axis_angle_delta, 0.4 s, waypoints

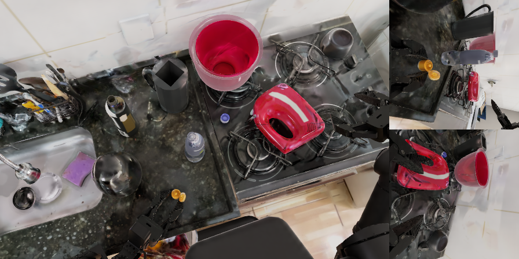R 375 -444 301, 75 30 -59, 38 -92 1, 95. L 274 69 152, 58 -73 -36, -78 -62 0, 27. Camera 156 45 1170, 28 -8 -95, -28 -96 0

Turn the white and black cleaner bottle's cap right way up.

left position: -0.1 0.0 -1.3; rotation: -0.06 0.21 -0.98 0.2; gripper: 0.0
